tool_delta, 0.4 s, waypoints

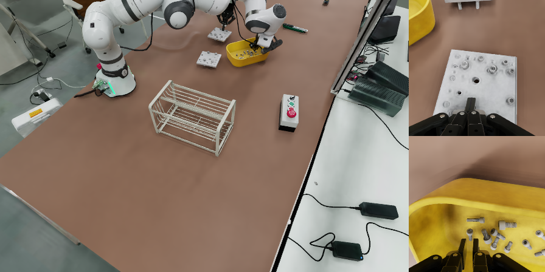R 298 831 1250, -10 86 50, -87 17 -47, 13. L 114 819 1441, -20 85 -49, -93 0 37, 0. Camera 869, -1 81 59, 100 1 0

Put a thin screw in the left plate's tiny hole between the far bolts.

R508499517501499500501
